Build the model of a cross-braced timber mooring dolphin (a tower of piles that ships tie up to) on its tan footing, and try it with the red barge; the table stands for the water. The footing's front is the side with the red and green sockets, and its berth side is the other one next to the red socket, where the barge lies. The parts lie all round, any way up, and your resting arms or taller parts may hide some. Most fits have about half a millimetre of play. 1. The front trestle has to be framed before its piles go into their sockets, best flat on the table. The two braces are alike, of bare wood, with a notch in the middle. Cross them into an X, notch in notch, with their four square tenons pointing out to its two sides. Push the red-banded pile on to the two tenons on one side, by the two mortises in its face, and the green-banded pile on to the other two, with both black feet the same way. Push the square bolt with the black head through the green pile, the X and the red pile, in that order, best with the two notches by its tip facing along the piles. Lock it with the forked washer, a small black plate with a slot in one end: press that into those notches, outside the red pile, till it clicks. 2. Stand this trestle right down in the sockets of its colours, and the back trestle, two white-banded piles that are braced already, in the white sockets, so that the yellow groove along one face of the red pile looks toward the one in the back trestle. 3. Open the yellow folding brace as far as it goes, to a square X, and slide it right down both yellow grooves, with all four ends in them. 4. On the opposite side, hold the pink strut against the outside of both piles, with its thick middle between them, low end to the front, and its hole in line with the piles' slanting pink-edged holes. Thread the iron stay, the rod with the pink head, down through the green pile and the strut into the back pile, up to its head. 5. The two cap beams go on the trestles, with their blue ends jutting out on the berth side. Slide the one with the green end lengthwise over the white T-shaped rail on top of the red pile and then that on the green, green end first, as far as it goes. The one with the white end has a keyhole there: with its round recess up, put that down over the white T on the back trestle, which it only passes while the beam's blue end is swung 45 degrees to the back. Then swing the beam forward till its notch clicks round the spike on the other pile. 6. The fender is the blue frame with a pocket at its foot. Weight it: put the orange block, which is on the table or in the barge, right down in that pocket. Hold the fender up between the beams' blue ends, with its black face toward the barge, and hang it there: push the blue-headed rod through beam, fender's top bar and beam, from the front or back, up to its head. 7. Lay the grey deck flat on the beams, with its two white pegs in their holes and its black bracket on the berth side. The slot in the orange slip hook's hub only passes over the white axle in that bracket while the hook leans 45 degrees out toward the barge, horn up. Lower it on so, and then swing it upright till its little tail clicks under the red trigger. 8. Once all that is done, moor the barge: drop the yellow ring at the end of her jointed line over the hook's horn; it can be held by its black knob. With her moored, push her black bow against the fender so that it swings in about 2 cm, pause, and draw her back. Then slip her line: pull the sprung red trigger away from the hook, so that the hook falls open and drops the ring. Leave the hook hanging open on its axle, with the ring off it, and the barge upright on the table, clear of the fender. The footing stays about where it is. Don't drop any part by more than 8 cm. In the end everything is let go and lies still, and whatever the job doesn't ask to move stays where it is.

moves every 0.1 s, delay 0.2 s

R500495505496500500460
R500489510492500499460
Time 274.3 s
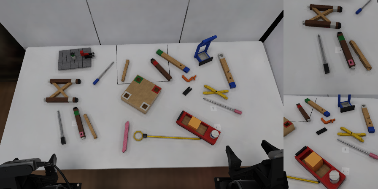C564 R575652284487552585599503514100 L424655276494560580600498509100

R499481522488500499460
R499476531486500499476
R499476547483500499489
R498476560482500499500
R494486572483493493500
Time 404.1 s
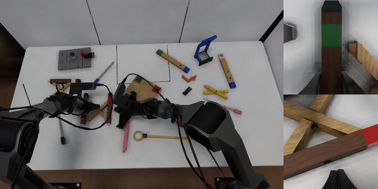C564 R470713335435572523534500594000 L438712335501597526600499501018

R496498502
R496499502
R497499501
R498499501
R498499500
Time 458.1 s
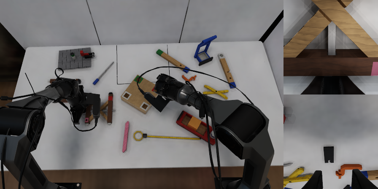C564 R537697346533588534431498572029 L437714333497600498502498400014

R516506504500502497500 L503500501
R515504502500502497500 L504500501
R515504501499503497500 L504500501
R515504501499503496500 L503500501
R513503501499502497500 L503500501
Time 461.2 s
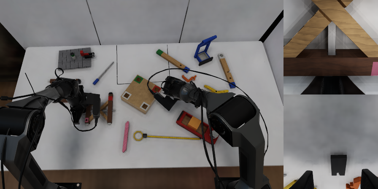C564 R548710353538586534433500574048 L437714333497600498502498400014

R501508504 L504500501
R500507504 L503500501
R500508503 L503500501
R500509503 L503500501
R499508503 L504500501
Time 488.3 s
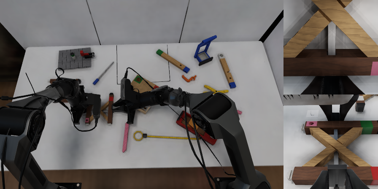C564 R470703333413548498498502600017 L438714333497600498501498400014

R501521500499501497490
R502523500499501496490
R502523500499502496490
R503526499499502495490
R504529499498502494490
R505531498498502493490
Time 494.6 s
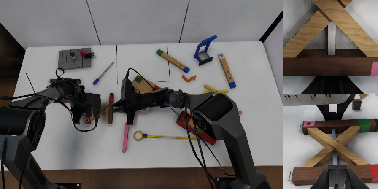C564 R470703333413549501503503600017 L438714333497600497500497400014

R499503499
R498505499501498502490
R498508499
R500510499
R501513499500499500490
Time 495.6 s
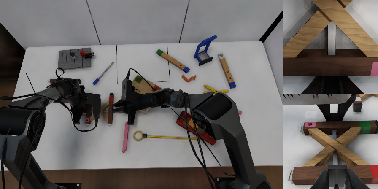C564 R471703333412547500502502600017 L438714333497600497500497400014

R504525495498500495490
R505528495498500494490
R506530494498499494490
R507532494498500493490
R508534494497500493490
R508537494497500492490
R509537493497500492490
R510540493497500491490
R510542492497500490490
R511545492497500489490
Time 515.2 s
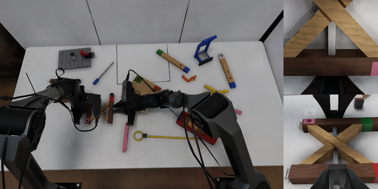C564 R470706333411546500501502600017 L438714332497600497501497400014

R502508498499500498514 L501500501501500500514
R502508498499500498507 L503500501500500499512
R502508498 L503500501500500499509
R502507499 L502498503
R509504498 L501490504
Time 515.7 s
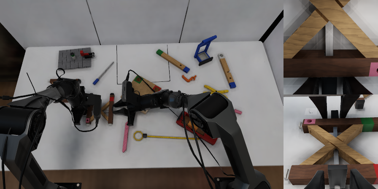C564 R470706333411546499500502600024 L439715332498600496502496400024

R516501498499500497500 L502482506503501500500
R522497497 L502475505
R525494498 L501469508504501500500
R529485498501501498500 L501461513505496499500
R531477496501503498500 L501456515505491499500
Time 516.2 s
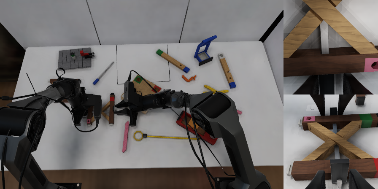C564 R473706332412548499500502600024 L439713330498600493501494400025

R536464498504507498500 L502454518506481500500
R539454500507510498500 L503454520506472500500
R547448508510516496500 L504458523506463500500
R554446515512521495500 L504461524506458500500
R562448521513525494500 L505465525506455500500
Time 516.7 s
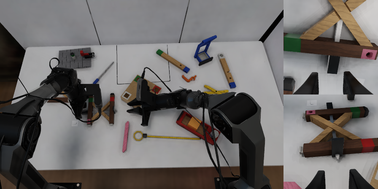C564 R489694332415552510511498599024 L441699334499600494528494404025

R566451525514528494500 L505469525506453500500
R569455525513530494500 L505476524505453499500
R571458524512530494500 L505481523504452499500
R574461521510531494500 L505487523504453499500
R576463518508532494500 L505491522504453499500
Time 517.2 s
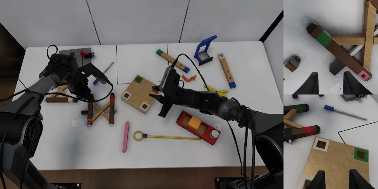C564 R513677341430554546542479588024 L443691341501600496577497436025

R578466512506532494500 L504499520504458500500
R580468507505533495500 L503504519504461500500
R581470499503533496500 L501513516504473500500
R581472492501533497500 L500519514505484500500
R580474483499534499500 L499511514506493500500
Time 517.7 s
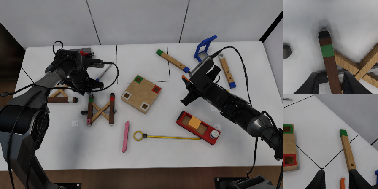C564 R544663348463553576573466559024 L445695345502600494600497491025

R578476477498534501500 L499502511506497500500
R576479467496535504500 L499494510506499500500
R573480460494535505500 L498491510506500500500
R562482449491534511500 L498491510505500500500
R553480442490533515500 L498490510505500500500
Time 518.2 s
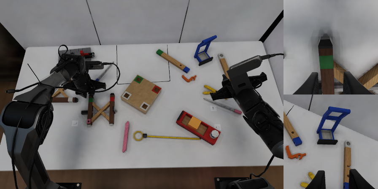C564 R580653339507558581594468515024 L445701346502600494600498501025

R536473444491528519500 L498491509505500500500
R522468448493524521500 L498491508505500500500
R513464464497518518500 L498493507504500500500
R509462478500513514500 L498496504
R505473490502507508500 L498499502
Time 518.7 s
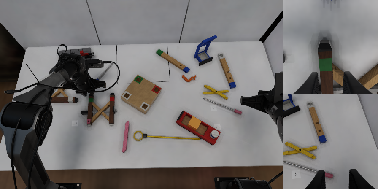C564 R597643319522573565597491477024 L445700348503600498600497501025

R501484495503503503500
R500493498
R500494499
R500494499
R500494499
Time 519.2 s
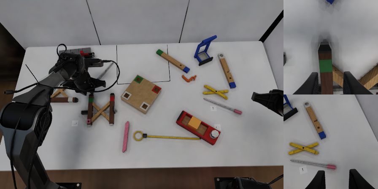C564 R598638316521574564596498472024 L445699348503600499600497500025

R501494499
R501495500
R501497501
R501498501
hold
hold
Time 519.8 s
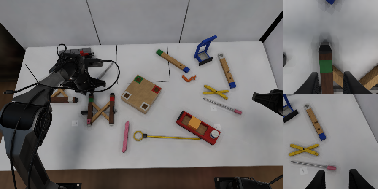C564 R598637316521573565596498471024 L445699349503600499600497500025

hold
L499510500500499501523
L497520499500498501523
L497520499500498501511
L497525495498498501500
L497526493497498502500
L497525493497498501500
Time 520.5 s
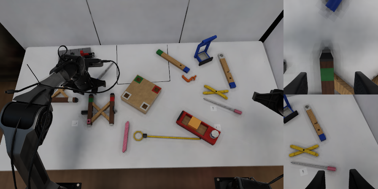C564 R598637316521573565596498471024 L444703350502600502600498502047

L497523493497498501500
L498517493497499501500
L499516494497499501500
L499515493497499501500
L499517493497499501500
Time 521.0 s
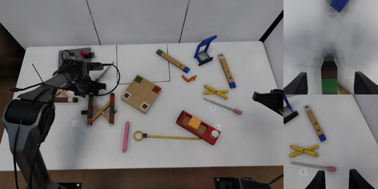C564 R598637316521573565596498471024 L444708350501600502600499503047

L499517493497500500500
L499517493497500500500
L499514493497500500500
L500511492497500500500
L500509492497500500500
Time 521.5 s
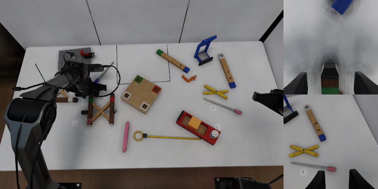C564 R598637316521573565596498471024 L444711350501600502600499504047

L500509492497500501500
L500509492497500501500
L500508492497500500500
L499507494
L500504496
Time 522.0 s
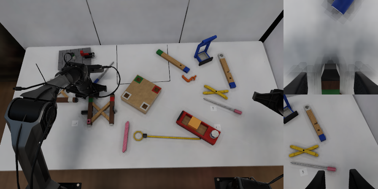C564 R598637316521573565596498471024 L443713349501600501600499504047

L500502498
hold
hold
L500500500500500500460
L500500500500500500460
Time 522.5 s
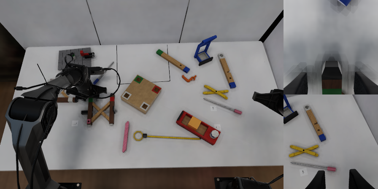C564 R598637316521573565596498471024 L443714348501600500600499504047

L500500500500500500468
L500500500500500500483
L500500500500500500483
L500500500500500500483
hold
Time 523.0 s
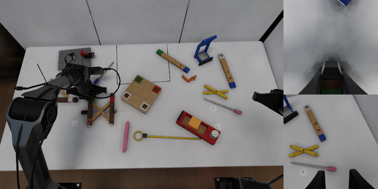C564 R598637316521573565596498471024 L443714348501600500600499504018

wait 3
R495502502500494495517 L500492500
R491504504501489489517 L501485500
R487507508502482483508 L501478500
R487510510502479480500 L501472501
R485509516502474476500 L505464502502498498490
R482507521503471472500 L509458502504496496490
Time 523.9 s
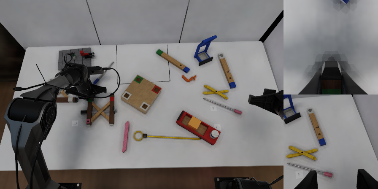C564 R596637318522568570598487483040 L443712348500600499600500504018

R477505524505468469500 L518449502507493493490
R473504526506466467500 L526443501509491490490
R469503526507466466500 L538435501513487484490
R465502526508465466500 L546431500516484479490
R460503524509466466500 L552430498517481474490
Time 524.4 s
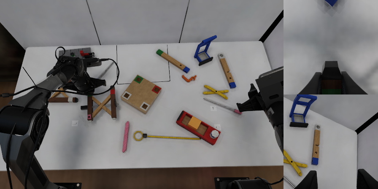C564 R587637327514553583584449518040 L447696348507600507599493510018

R456505523509466466500 L555431498518479471490
R451506519510466468500 L552435500516480470490
R448506516511466468500 L547438500514481471490
R444506511512466468500 L538446501511484475490
R441507507513466469500 L531452501509487478490
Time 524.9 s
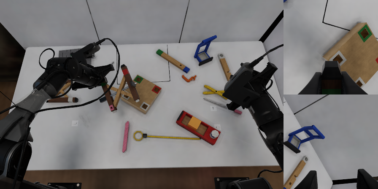C564 R569635336490534593532412536040 L468668348535587536583454530018

R439510502515465470500 L520467501506492485490
R437511498516465471500 L512479501504496491490
R436513493518465473500 L506486501502498495490
R436514489518465475500 L505489500502499497490
R437515485520465477500 L505489500502499497490
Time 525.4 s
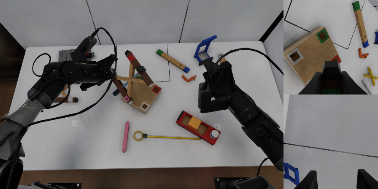C564 R544637338457524587478404516040 L474659348544578545571439536018

R437515482521465479500 L504489500502499497490
R443516483520468482500 L503490501502499498490
R450515484518471485500 L503492501
R461513491516477488500 L502494502
R468510498514481491500 L501495502
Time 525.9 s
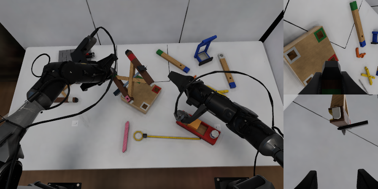C564 R522641332429518568455414476040 L475658348545577546570438536018

R480507500509489494500 L500497502
R489505500504494497500 L500498502
R495504499
R497503499
R498503499
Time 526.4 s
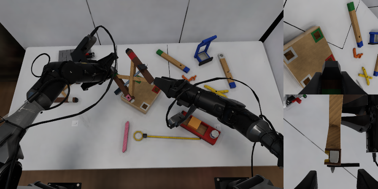C564 R513644331418516554454424453040 L476657348545576547569437535018

R498503500
R498503500
R499502500
hold
hold
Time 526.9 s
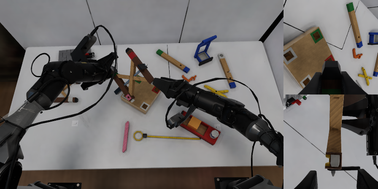C564 R513644331417517554454424453040 L476656348545576547569437535018

hold
R493502505499500503500
R488503510498500505500
R489502510498500505500
R490500510499501504500
R490499509
R490500509
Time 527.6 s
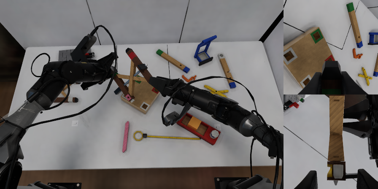C564 R509646333416515553457421455040 L476656348545576547569437535018

R492500508
R494500507
R494500507
R494501507
R495502507
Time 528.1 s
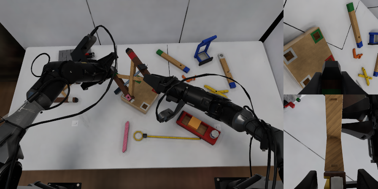C564 R505646336416514552459421455040 L476656348545576547569437535018

R497503506
R499502505
R501502503
R502501503
R502501503
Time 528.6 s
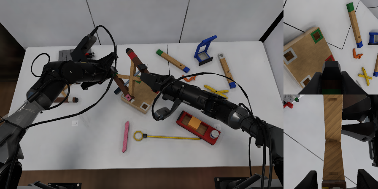C564 R503646337416514552459421455040 L476656348545576547569437535018

R502501502
R502501502
hold
hold
hold
R500500500500500500460
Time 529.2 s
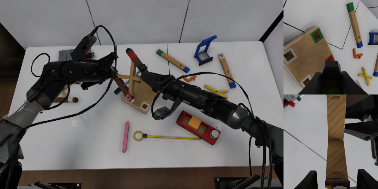C564 R503647338417514553458421455040 L476656348545576547569437535018

R500500500500500500460
R500499500500500500476
R500500500500500500483
R500500500500500500483
R500500500500500500483
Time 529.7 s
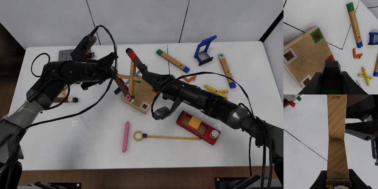C564 R503647338417514553458421455018 L476656348545576547569437535018

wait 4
L499500500500500500517
L499500500500500500517
L500500500500500500513
R499497499
R499496499
R499497499
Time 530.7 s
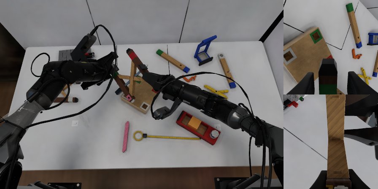C564 R503648338417516554457421456018 L476656348545576548569437535033

R499497499
R499497499
R499497499
R499497499 L494492495
R499498499 L488484490
L478475481500500502500
L471469475501501504500
R499501496494503501490 L457470471504502509500
R499503492487506502490 L445474469507502513500
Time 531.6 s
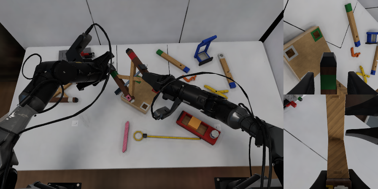C564 R503647338417515553457421456018 L471649344545575548569437535033

R503503499481512504490 L434482467509501519500
R508505507477517504490 L428491466509500522500
R513509517472523505490 L425499465509500526500
R517509524469526506490 L424502465508499528500
R519507526466529509490 L426505464507498530500
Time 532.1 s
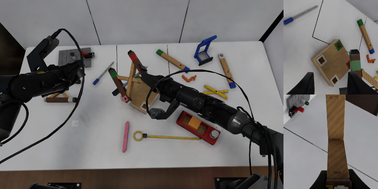C564 R503648338425525561456412482018 L446639332527575560582449527033

R521506525465531510490 L428505464506497531500
R520508520464531512490 L435506465503497529500
R519512515463530513490 L441505468501496528500
R517517510462530514490 L451502472499496523500
R516518507462530514490 L459501476498496519500
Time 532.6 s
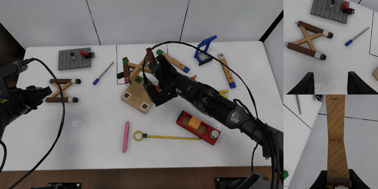C564 R510649348448548571474412540018 L418639318494574567594482528033

R512519502462529514490 L474501484498497512500
R509520498461528514490 L488503491498499506500
R505521496461526515490 L495504495498499502500
R503523495460526515490 L498505496
R502527499461525515490 L498505496
